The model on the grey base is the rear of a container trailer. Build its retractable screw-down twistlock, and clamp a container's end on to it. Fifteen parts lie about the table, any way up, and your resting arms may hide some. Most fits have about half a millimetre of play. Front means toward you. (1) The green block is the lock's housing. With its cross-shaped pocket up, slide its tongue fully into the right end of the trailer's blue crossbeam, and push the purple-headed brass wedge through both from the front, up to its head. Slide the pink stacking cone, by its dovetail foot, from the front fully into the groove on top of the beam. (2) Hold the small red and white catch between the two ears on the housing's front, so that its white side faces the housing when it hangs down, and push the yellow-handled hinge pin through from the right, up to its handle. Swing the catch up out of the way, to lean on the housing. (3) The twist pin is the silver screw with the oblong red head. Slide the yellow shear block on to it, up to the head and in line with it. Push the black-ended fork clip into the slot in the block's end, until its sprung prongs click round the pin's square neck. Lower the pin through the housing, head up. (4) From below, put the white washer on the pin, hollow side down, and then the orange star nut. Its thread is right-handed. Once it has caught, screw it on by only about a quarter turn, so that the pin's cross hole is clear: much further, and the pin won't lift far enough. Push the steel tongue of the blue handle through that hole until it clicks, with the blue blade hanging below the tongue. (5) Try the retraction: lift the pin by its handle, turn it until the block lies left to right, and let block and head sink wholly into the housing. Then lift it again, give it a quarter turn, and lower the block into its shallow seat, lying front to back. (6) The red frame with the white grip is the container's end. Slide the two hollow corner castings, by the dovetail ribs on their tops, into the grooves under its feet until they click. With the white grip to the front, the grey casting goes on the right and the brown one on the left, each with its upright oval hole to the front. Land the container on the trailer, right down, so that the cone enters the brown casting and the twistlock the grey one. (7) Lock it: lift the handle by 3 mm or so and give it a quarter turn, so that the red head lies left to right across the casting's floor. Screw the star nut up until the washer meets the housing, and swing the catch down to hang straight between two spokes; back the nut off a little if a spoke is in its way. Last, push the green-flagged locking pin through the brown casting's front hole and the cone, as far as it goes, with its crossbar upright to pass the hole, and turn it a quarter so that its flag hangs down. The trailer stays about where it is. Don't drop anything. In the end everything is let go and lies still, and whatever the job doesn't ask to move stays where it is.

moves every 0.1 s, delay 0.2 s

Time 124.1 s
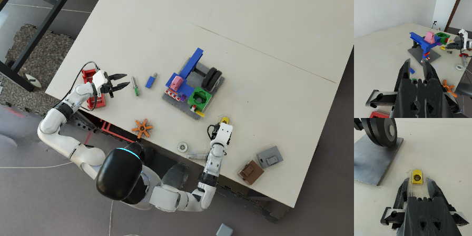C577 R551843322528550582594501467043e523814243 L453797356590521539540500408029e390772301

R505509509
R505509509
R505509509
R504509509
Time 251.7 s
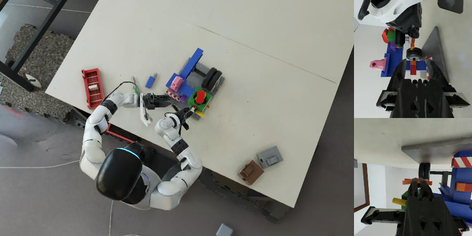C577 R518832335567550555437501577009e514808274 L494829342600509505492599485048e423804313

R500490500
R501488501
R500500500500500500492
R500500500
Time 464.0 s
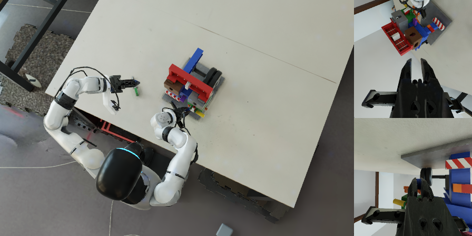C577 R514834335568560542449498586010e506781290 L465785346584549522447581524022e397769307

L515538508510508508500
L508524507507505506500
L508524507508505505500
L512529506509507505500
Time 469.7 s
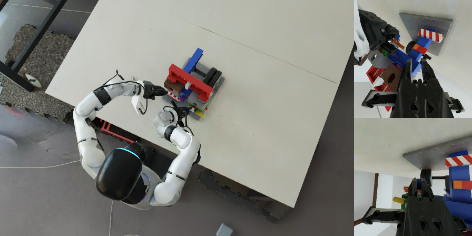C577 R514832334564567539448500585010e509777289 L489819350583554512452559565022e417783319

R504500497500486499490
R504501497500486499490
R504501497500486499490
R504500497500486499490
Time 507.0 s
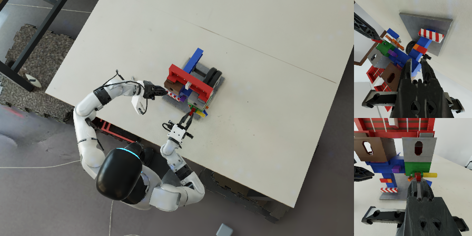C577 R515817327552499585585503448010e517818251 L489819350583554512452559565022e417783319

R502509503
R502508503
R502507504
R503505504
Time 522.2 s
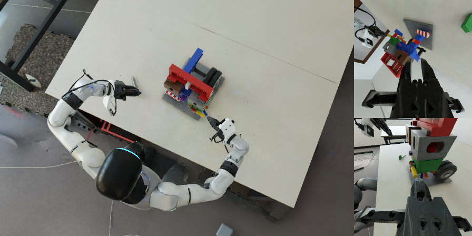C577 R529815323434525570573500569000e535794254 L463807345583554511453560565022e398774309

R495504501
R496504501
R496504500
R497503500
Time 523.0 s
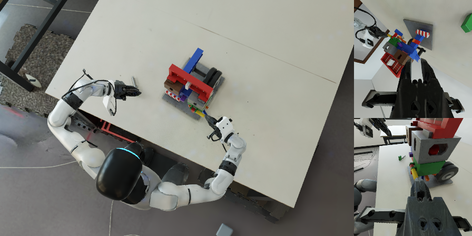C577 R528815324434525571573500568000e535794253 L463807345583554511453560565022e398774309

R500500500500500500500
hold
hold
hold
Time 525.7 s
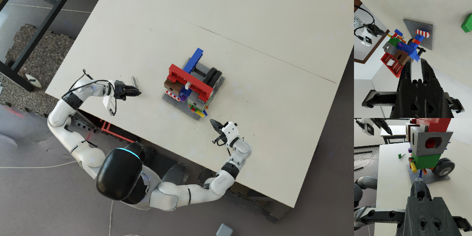C577 R533816319435525571574500568000e535794252 L463807346583555512452559565022e398774309

R533451485506527506500 L502543516489475520500
R529450485503525501500 L498541515489471523500
R523453489502522498500 L495537513489471524500
R512468496502513498500 L492532509488471524500
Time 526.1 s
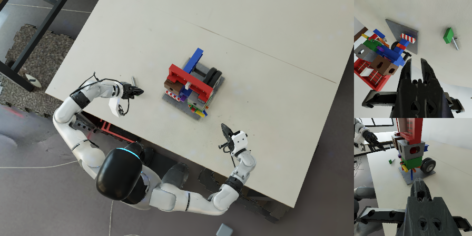C577 R545806313456521587589502545000e537788239 L464820351565572524426551545022e402776313

R504483500502505500500 L489530506487471524500
R502492502 L486525502487470524500
R503496500 L485521499488470524500
R503497500 L485516497490473521500
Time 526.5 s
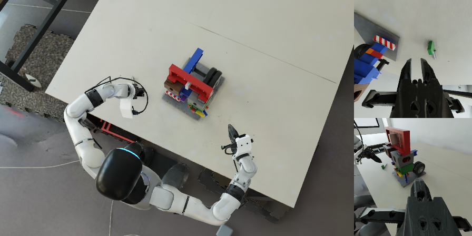C577 R549797311469521593595501532000e536779232 L461832354530591529405529510022e411780317

R502497500 L485512497492475519500
R502498500 L490505499495484512500
L495500500498492505500
L498498501
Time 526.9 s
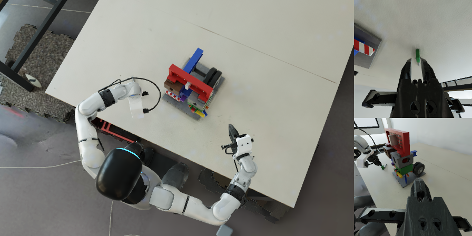C577 R549797311469520593595501531000e536779233 L457838352499597522403504478022e419782320

L501498501
L501498501
L501498500
hold
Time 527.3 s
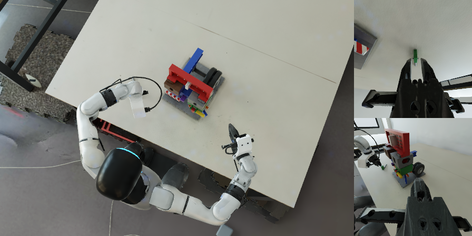C577 R549796311469520593595501531000e536779233 L456838352496598521404501473022e421782320

hold
hold
hold
hold
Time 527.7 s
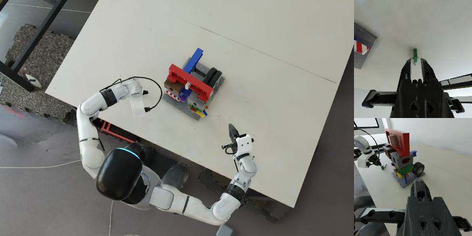C577 R549796311469520593595500531000e536779232 L456838353495598521404501473022e421782320

L500509503
L500517505501499501500
L498523507
L495525508
L495519507
L495513505
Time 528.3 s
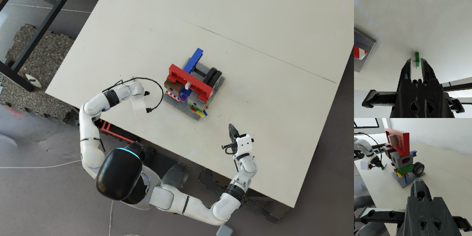C577 R549796311469520593595500531000e536779232 L457844354495598521404501472022e423784320

L495507503
L496505501
L497504500
L497504500
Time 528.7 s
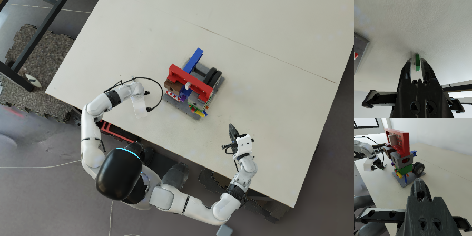C577 R549796311470520593595500531000e536779232 L457846355495597522404502472022e425786320

L497503500
L497503500
L498502500
L498502500
hold
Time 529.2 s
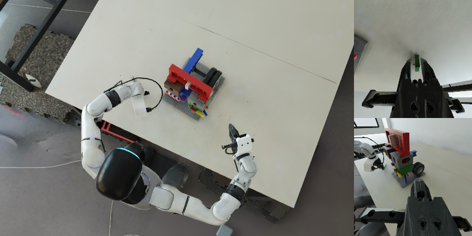C577 R549796311470520593595500531000e536779232 L456847355494597522404501472022e425786320

hold
hold
hold
L500500500500500500478
L500500500500500500478
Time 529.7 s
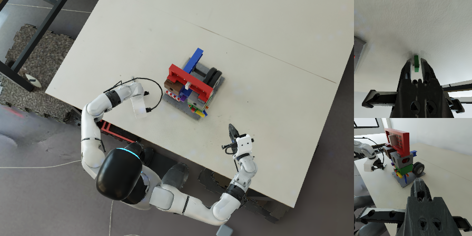C577 R549796311470520593595500531000e536779232 L456847355494597522404500472022e425786320

L500500500500500500490
L500500500500500500490
L500500500500500500490
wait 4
R488502505500496497525 L500490500
R476503510500491493525 L500481500
R458505517500485488517 L507468496496500488490
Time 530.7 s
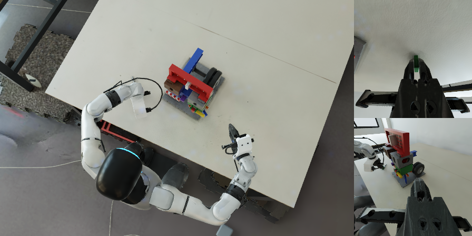C577 R549796311469520593595500531004e536779233 L456847355494597522404500472011e424786320

R448508520501482485500 L515459491492499476490
R442509520502481481500 L522457487489499466490
R441509519503482479500 L528458483489501461490
R440508517506482478500 L529458481489501459490
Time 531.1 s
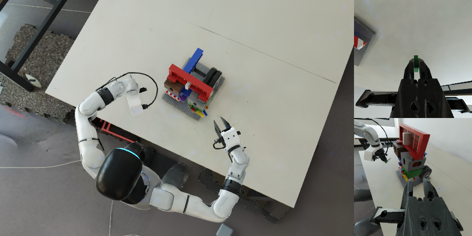C577 R535797317457524587587486547024e537781236 L455838354507598517406512469011e418782319

R439508516508483478500 L527456480489500459490
R438506513511484477500 L528453479489499458490
R438504512513484476500 L526450479489499458490
R438503509516485477500 L524447479489498458490
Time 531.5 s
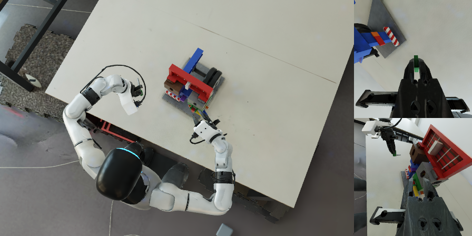C577 R514799324447530579569461561024e537784242 L462825348549587506420548464011e408780316

R438502508519486478500 L522445479489497458490
R444501505518488481500 L518448481489497462490
R450499503518490484500 L515452483489498467490
R470500501511494490500 L510466490493499479490
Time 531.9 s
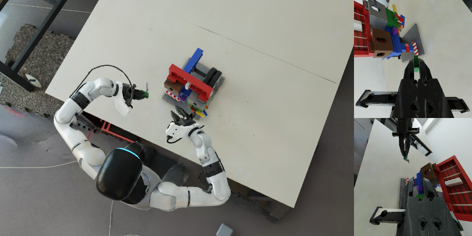C577 R493799327441530575544433560024e537788250 L469811341583556499450572452011e400780312

R485500500505497495500 L505479496497499488490
R494499500 L503488500499500495490
R494498499 L501491501500500496490
R494498499 L501492501500500497490
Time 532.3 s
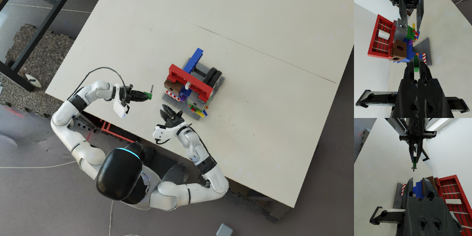C577 R485800328441528575532422554024e536790255 L472803338592538497466577446011e398781310

R494497499 L501492501500499497490
R496498499 L501494501
R497499499 L500497501
hold
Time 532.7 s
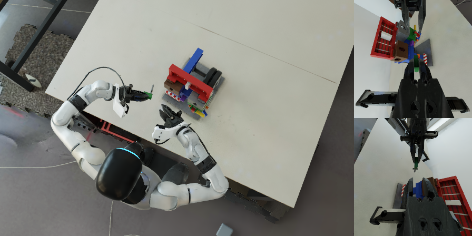C577 R484799328440528575532422554024e536790255 L472802338593536496468578446011e398781310

hold
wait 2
R497502506
R495503510
R496505511
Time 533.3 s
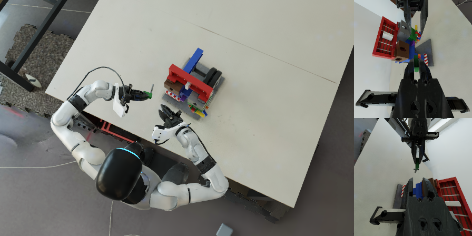C577 R483799328439527574531422554024e535790256 L472801338594535497469578446011e398781310

R498506509499500500500
R498505508
R498504508
R497504507
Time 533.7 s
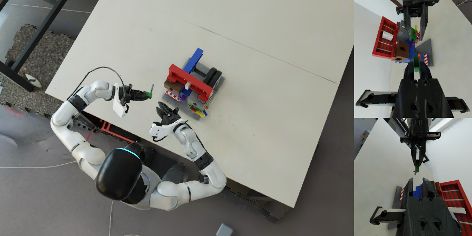C577 R481800331439527574531422554024e534791259 L472801338594535497469578446011e398781310

R497504507498500500500
R498503506
R500502504
R501502501
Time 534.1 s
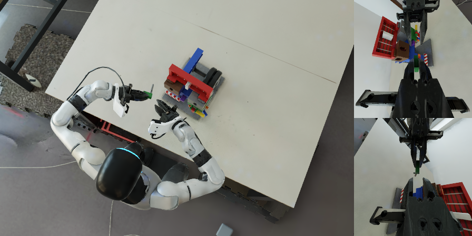C577 R479801334438527574531422555024e533792262 L472801338594535497469578446011e398781310

hold
hold
R494502507
R488504513
R485506518
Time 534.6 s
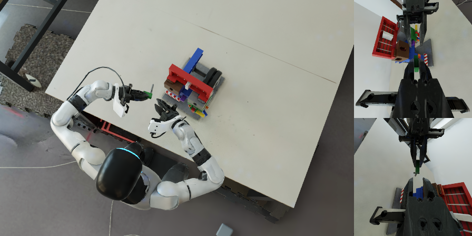C577 R479802335438527574531423555024e532793263 L472801338594535497469578446011e398781310

R489508518
R493507514
R497504510
R499501505
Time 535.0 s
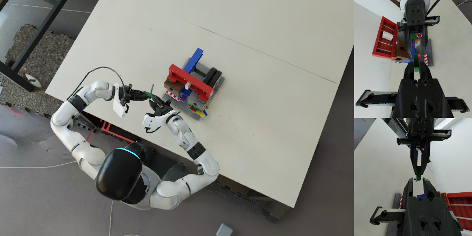C577 R473803340437528573531423556024e529794269 L472801338594535497469578446011e398781310

R500499503
hold
hold
R499498501
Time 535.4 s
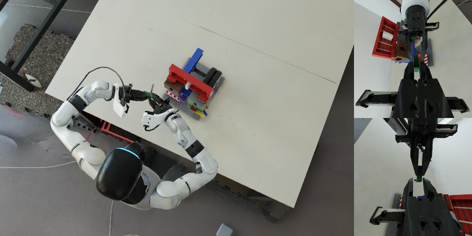C577 R473805341438529573531423556024e527795271 L472801338594535497469578446011e398781310

R499498500
hold
hold
hold
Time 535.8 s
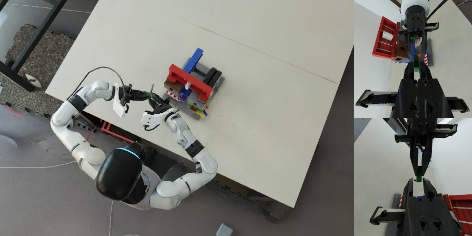C577 R473804342438528573531423556024e527795271 L472801338594535497469578446011e398781310

R500500500501499500475
R500500500501499500475
R501500500500500500489
R501500500500500500490
R500501500499500500490
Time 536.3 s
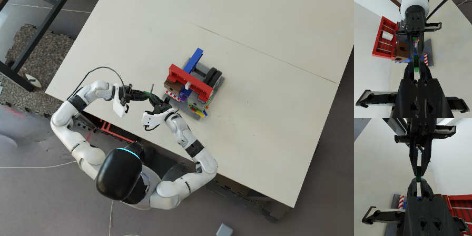C577 R473804342438527573531422555011e527795271 L472801338593535497469578446011e398781310

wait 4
L500500500500500500514
L500499500500500500511
L500500500500500500508
R499498500
R499498500 L492497500
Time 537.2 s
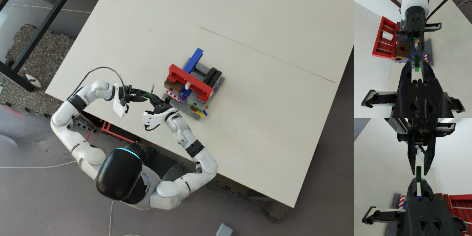C577 R473805342438529573530423556011e527794271 L472801338594535497469578446021e398780310

R499498500 L484493501
L478492500
L478491501
L486495500
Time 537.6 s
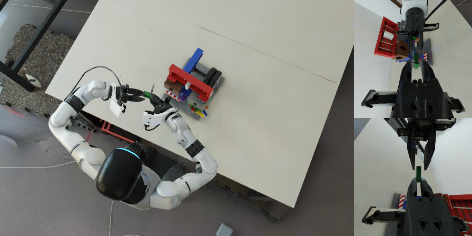C577 R473805342438529573531423556011e527794271 L468800338593536497469578446021e396779308

L494497500
hold
hold
hold
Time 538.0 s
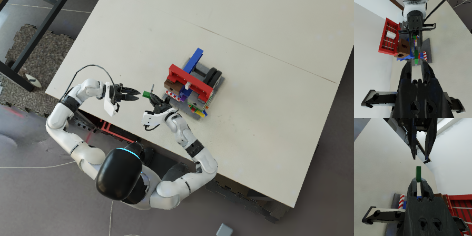C577 R473804342438528573531423555011e527795271 L464798338594535496469578446021e395778307

R507509508501507498490 L495506501491496499500
R515517516501513496490 L490511501483493497500
R516538510502515484490 L489519500472490495500
R516554502502514474490 L490524499465488493500
R504542479509506467490 L497524498461488490500
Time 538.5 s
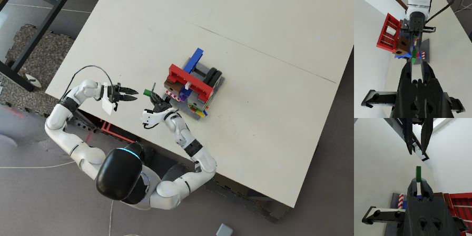C577 R475809345448530580532420551011e526796272 L461801339595532498476569431021e394780306

R496524462516499465490 L503523498460488487500
R502497456522503470490 L512518498461490485500
R510480459525509477490 L518515498461490483500
R511469470523511489490 L520509499466492484500
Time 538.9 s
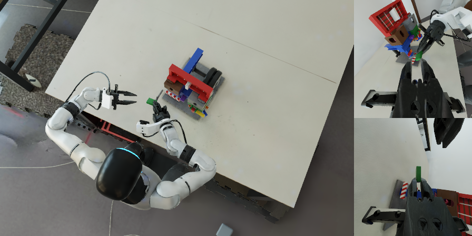C577 R476820335464535587499407537011e526797271 L461809338599517501496531405021e393784305

R508468479519508497490 L519506500470493485500
R504471487515506502490 L512504500482496491500
R503474491514505503490e496511498 L506504498491499497500
R504475495513504504490e497513494 L502503497
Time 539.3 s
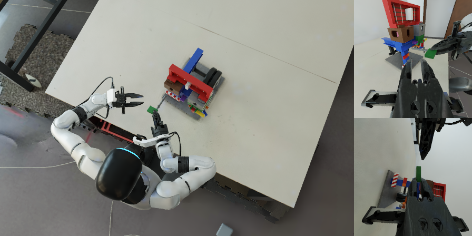C577 R478809327476516596494401514011e526798271 L468810339600499508508496400021e395790306

R507475498513504505490 L502503496
R508482505509503503490 L502502496
R510492510504502501490 L502502497
R507499508 L502502497
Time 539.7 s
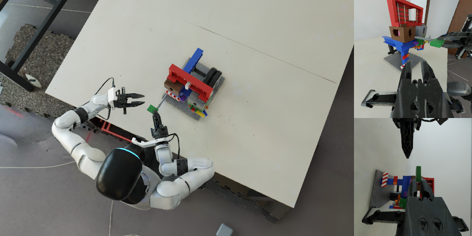C577 R479801327479501598499400501011e525800270 L468811339600499508508494401021e396791306

R504503503e502505492 L501501498
R500502499e500506495 L501501498
hold
hold
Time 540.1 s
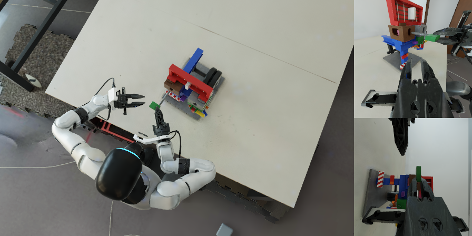C577 R481801329479501598499400501011e526800268 L468811338600500508508493401021e396791306

hold
hold
R501502499
hold
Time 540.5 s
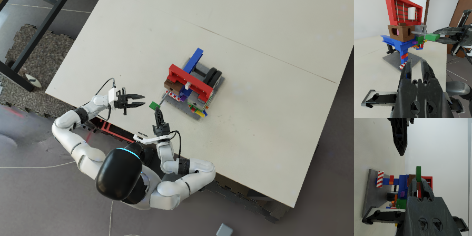C577 R481800329480500598499400500011e526801268 L468811338600500508508493401021e396791306

hold
hold
hold
R502500503
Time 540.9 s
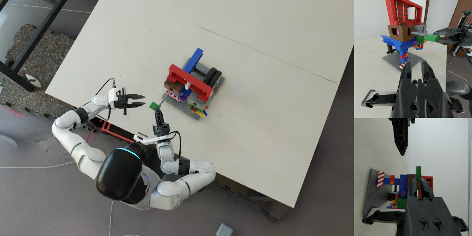C577 R481801328480500598499400500011e526801267 L468811338600500508508493400021e396791306

R503500505500499501490
R504500507
R504501508
R503500507
R504500506
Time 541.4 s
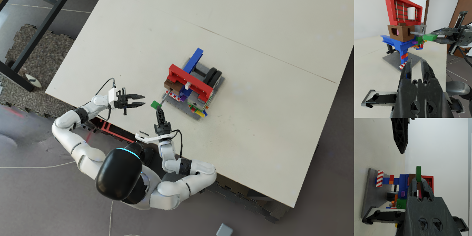C577 R482801330479500598499400500011e527801266 L468811338600500508508493400021e396791306

R504500506
R504500506
R504500507
R504500507
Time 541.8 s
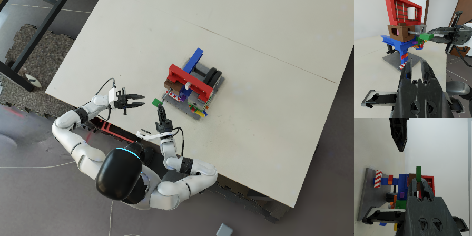C577 R483800332479500598499400500011e528801265 L468811338600500508507494400021e396791306

R504500506
R504500505
R503500505
R503500505
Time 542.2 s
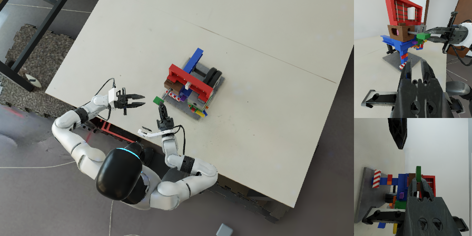C577 R485801334479500598499400500011e528800265 L468811338600500508507494400021e396791306

R503500505e499503498
R503499504e499503498
R504498504
R505497506
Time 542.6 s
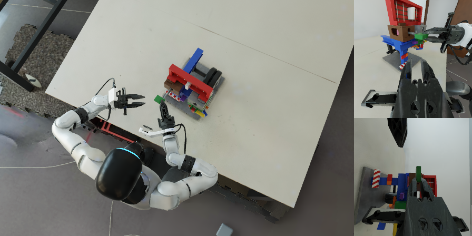C577 R485801335479501598500400501011e528800265 L468811338600500508507494400021e396791306

R506498507501501500490
R506500507
R506499507
R505499508
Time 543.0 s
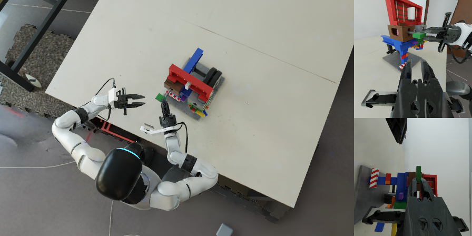C577 R487801337479500598499400500011e528801264 L468811338600500508507494400021e396791306

R505499507
R505499508
R505498508
R505499507
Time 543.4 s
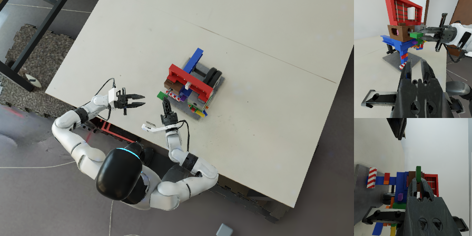C577 R488801339479499598499400499011e528800264 L468811338600500508507494400021e396791306

R505498507
R505498508
R505498507
R505499507
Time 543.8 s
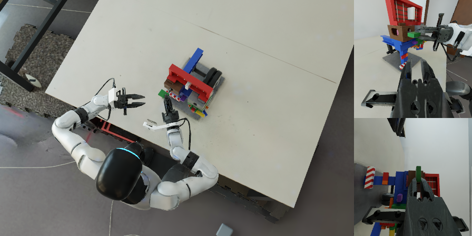C577 R489801341479499598499400499011e528800265 L468811338600500508507494400021e396791306

R505499508
R505498508
R504498506
R504498506
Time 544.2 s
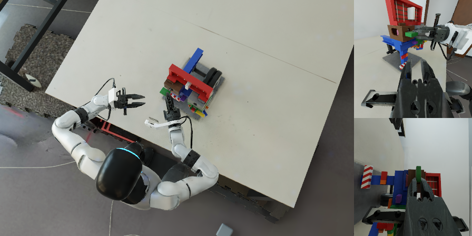C577 R491801344479499598498400499011e529799265 L468811338600500508507494400021e396791306

R503498505
R503498504
R503498503
R503497503499501501490
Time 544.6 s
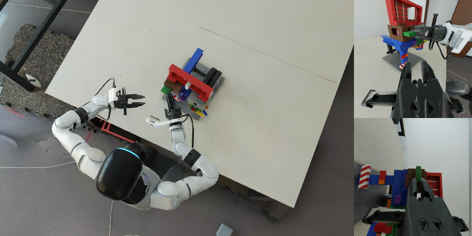C577 R492801345479499598498400499011e529799265 L468811338600500508507494400021e396791306

R505497504499502501490
R507497504499503500490
R507498503
R506498503
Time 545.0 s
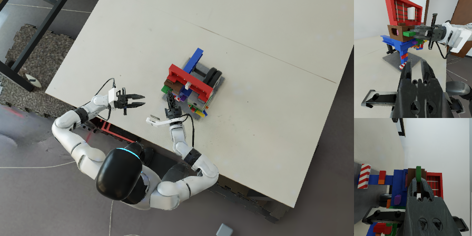C577 R492801345479500598498400499011e529799266 L468811338600500508507494400021e396791306

R503498502500501501490
R501499501499500502490
R501499501
hold
R501498501
R501498501
R501498501
R501498501
R501498501
